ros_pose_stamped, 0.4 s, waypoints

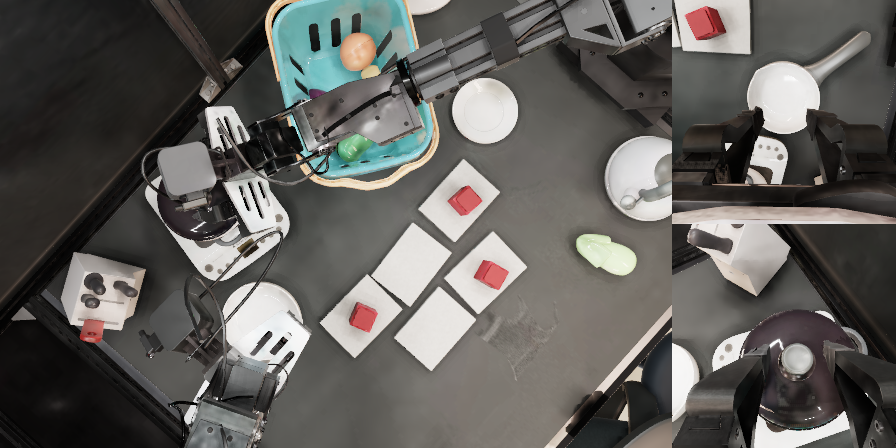R 312 140 135, 36 69 -63, 89 -46 0, 49. L 111 223 158, -1 -1 -100, 0 100 -1, 47. Camera 153 60 781, 0 -2 -100, -74 -67 1
right_pose: {position: {x: 0.3122, y: 0.1397, z: 0.1354}, orientation: {x: -0.770, y: -0.470, z: -0.368, w: 0.226}}
right_gripper: {position: 0.0491}
left_pose: {position: {x: 0.1112, y: 0.2226, z: 0.1579}, orientation: {x: 0.000, y: -1.000, z: 0.003, w: 0.004}}
left_gripper: {position: 0.0467}

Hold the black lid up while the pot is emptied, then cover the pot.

right_pose: {position: {x: 0.3121, y: 0.1387, z: 0.1279}, orientation: {x: -0.772, y: -0.472, z: -0.362, w: 0.223}}
right_gripper: {position: 0.0498}
left_gripper: {position: 0.0481}
